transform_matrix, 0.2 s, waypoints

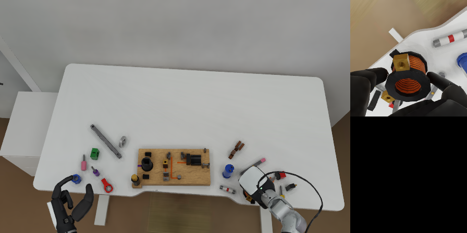R 265 -312 68, 10 -20 -97, 70 71 -7, 57, tips -9 73 197, -14 149 199, -17 98 120, -37 101 116, -58 103 121. L 261 284 203, 92 -40 2, 39 91 15, 50, tips -6 70 202, -4 135 206, 5 92 124, 26 97 121, 46 101 126. Camera -3 -30 1193, 45 0 -89, 0 -100 0
right matrix: -0.707 0.700 0.103 0.265 0.674 0.710 -0.203 -0.312 -0.216 -0.074 -0.974 0.068; gripper: 0.057; thumb: -0.009 0.073 0.197; index: -0.014 0.149 0.199; middle: -0.017 0.098 0.120; ring: -0.037 0.101 0.116; little: -0.058 0.103 0.121
left matrix: 0.080 0.391 0.917 0.261 0.125 0.909 -0.399 0.284 -0.989 0.147 0.023 0.203; gripper: 0.050; thumb: -0.006 0.070 0.202; index: -0.004 0.135 0.206; middle: 0.005 0.092 0.124; ring: 0.026 0.097 0.121; little: 0.046 0.101 0.126

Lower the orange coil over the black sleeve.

right matrix: -0.708 0.698 0.111 0.265 0.671 0.713 -0.202 -0.310 -0.220 -0.069 -0.973 0.070; gripper: 0.010
left matrix: 0.080 0.392 0.917 0.261 0.126 0.908 -0.399 0.284 -0.989 0.147 0.023 0.203; gripper: 0.048; index: -0.004 0.136 0.206
